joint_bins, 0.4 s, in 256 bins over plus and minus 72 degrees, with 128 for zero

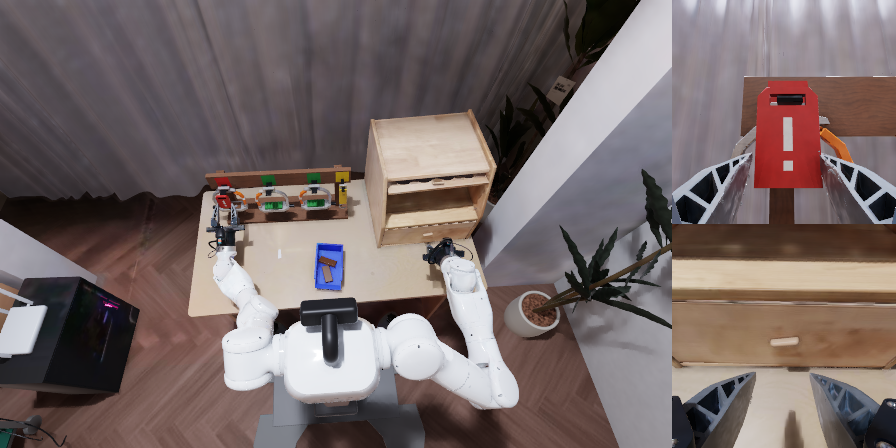R joints -126 -41 120 -117 55 43 0, 407 -416 144, 76 4 -65, 5 -100 0, 44. L joints 58 -86 -140 -40 5 -41 -47, 622 394 182, 92 -1 39, -1 -100 1, 49. Camera -148 -15 1333, 50 -2 -87, -6 -100 -1

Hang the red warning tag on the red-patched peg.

128 128 128 128 128 128 128 134 124 131 129 137 130 125 130 23
